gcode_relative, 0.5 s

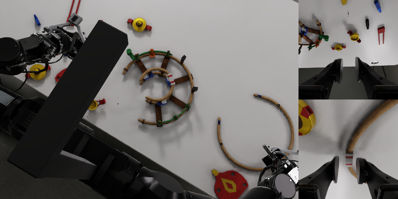R 294 -454 21, 31 -16 -94, 40 91 -3, 34. L 265 276 200, 57 -3 -82, 5 100 0, 26. Camera 38 -107 1193, 18 11 -98, 53 -85 0

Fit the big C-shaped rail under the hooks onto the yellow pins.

T1 G91 G1 X0.8 Y-0.5 Z0.6 A0.1 B0.0 C-0.1 S0.0
T2 G91 G1 X0.0 Y0.0 Z0.0 A0.0 B0.0 C0.0 S26.1
